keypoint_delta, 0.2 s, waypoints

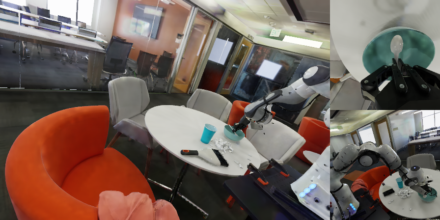R 740 492 1221, -14 94 32, -92 0 -39, 11. Camera 558, 11 37 92, 96 -30 0

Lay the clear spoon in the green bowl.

R499501503492502493512502502
